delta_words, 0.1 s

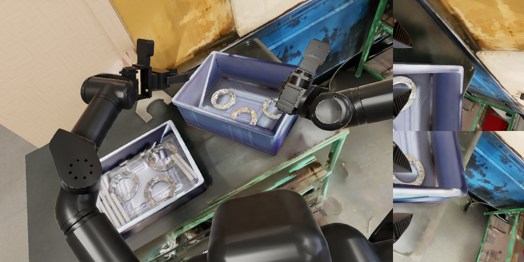R 147 678 528, 21 77 60, 82 20 -54, 55. L -230 671 689, 49 61 62, 83 -11 -55, 55. Camera 875, -21 82 53, 97 25 0

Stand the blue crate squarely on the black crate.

R down 4 away 2 cw 1 close 8 L right 2 down 4 away 2 tipaway 0 close 7
